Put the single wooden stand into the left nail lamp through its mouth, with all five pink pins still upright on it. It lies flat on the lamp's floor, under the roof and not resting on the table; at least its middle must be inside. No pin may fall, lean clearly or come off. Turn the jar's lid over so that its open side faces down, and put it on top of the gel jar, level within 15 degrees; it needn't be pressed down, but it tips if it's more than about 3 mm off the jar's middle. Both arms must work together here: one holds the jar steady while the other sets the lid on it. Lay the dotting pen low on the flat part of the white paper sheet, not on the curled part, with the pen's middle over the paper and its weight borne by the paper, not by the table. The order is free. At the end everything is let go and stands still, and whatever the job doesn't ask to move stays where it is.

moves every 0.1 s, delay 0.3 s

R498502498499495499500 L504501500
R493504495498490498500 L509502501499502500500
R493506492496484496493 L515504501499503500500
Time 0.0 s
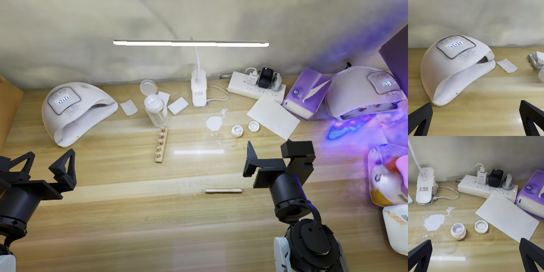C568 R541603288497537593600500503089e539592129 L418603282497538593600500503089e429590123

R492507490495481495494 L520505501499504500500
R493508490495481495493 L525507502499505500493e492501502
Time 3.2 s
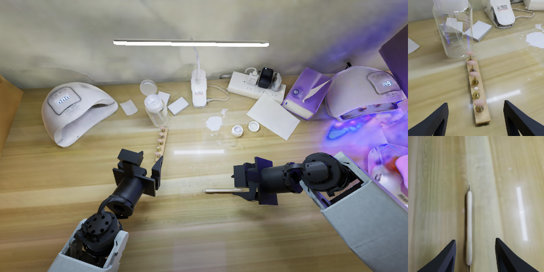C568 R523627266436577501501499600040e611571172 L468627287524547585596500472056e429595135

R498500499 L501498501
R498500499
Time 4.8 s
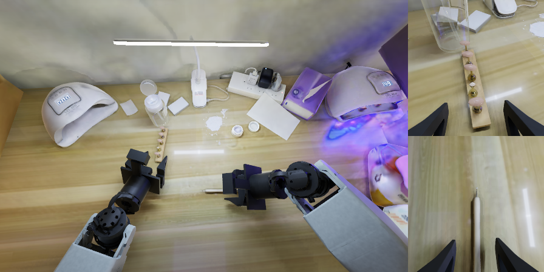C568 R518634263436577500500500600040e607574171 L470634289525548584596501471056e429596138

R499503502 L496503502500498500481
L491502502499497500482
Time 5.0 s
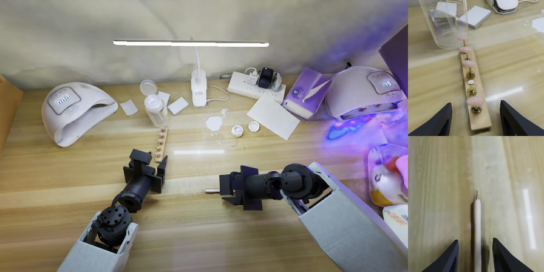C568 R517637263436577500500499600034e606576171 L470637290525548584596501471049e429597140

R500501501501500500468 L491502500499497500485e496500500
R500501500501500500468 L491502500500497500495e496500499
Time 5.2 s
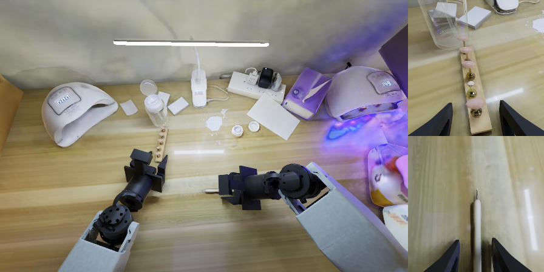C568 R516638263436577500500500600032e605576171 L470638291525547585596501471043e430597140

R501501500500500499483 L494501500500499500487
R501501499500500500494 L497501499500500500491
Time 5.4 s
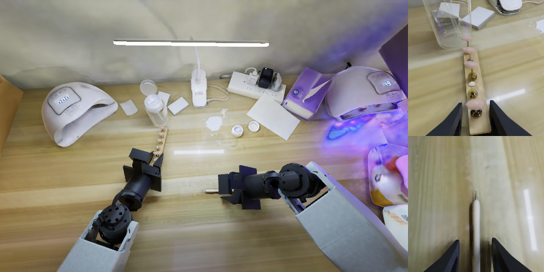C568 R516638263436577500500500600032e605576171 L469638291524547585596501472028e430597140

R500501499500500500494 L499501500500500500494
R501501499500500500494 L499501500500500500495
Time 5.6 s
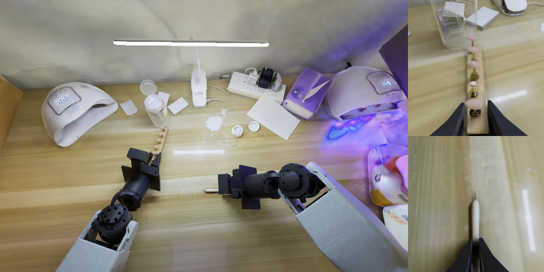C568 R516638264436577501500498600008e605576171 L468638291523547585597500474022e430597140

L499501499499500500495
R501490500 L499496499499499500505
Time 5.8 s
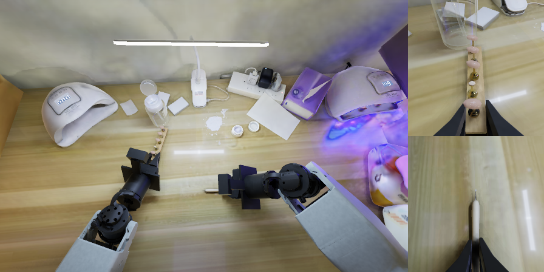C568 R516638264436577501500498600008e605576171 L468638291523547585597500474019e429597140

R501480500 L499488500
R504470505500502500494 L491486499500497500500
R508465509500503500494 L483485500501494500500
R508472508 L482490499500494500500
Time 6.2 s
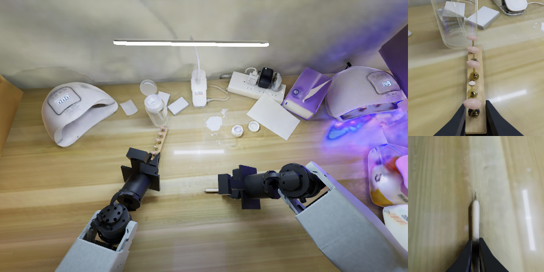C568 R516636264436577501500498600008e605576171 L468637291523548585597500474019e429597140

R512484515500505500494 L482496498500494500500
R518491524500509500494 L479498498500492499500
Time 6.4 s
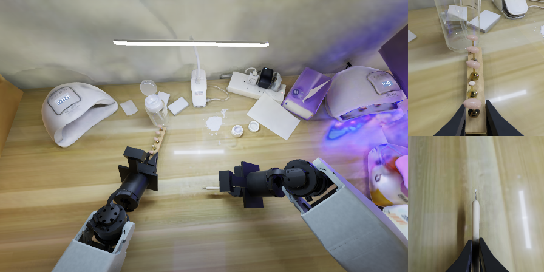C568 R517630265436577502501498600008e607575172 L465634291521547586597500476019e429596139

R523494529500511500494 L475500497500491499500
R524496530500511500494 L474499497500490500500e502498493
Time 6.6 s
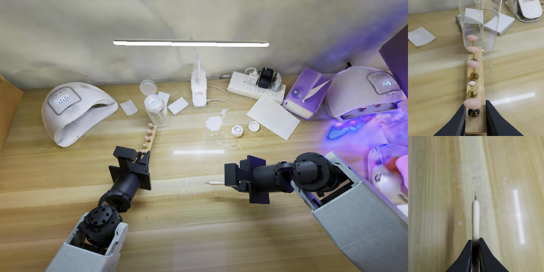C568 R519626267436577504503498600008e608574172 L461633291517547586598501480019e429596138

R522498529500511501494 L476500497500491500500e500498494
R522499530500511501494 L476499498500492500500
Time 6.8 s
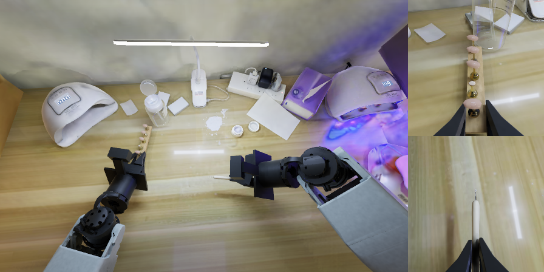C568 R521624270436577506507499600008e609573173 L458633290513548587599501484019e430596137

R514499520500507500494 L484499499500494499500
R514498521500507500494 L482499499500493500500
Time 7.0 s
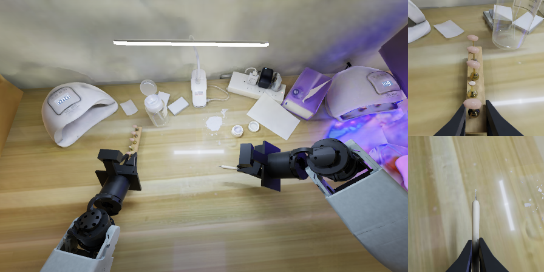C568 R528623277438577512517498599008e609573174 L451633290505548588600501493019e431595135

R518498526500509501494 L482498498501493499500e500499497
R522496533501512501494 L477498498501491499500e499499497
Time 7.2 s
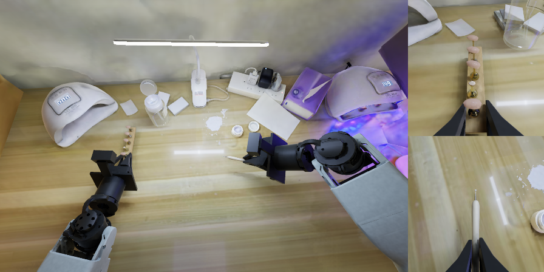C568 R532624283439577516524499597008e608574175 L446633289501548588600502498019e431595134

R516498523500508500494 L481500498500494500500
R514498520500507501494 L481500499500494500500
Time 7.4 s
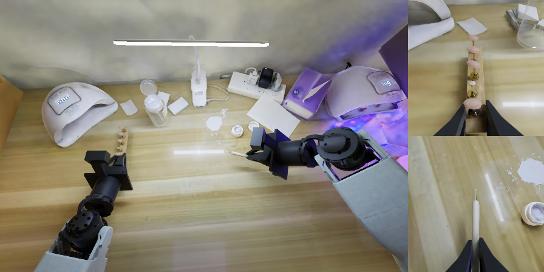C568 R534624286439577519528499596008e607575176 L443633289498548588600501502019e432595134

R518498525500509501494 L480499499501493500500
R522498530500511501494 L476499498500491500500
